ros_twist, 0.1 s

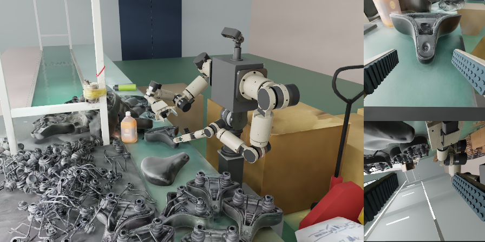R 379 -65 235, -17 97 -16, -95 -12 29, 76. L 317 -85 82, 22 -87 -45, -97 -25 0, 76. Camera 948 1674 884, -32 -88 -34, -94 34 0

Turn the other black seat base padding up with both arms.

right_twist: {linear: {x: 0.000, y: 0.000, z: 0.000}, angular: {x: 0.00, y: 0.00, z: 0.00}}
right_gripper: {position: 0.076}
left_twist: {linear: {x: 0.000, y: 0.000, z: 0.000}, angular: {x: 0.00, y: 0.00, z: 0.00}}
left_gripper: {position: 0.075}
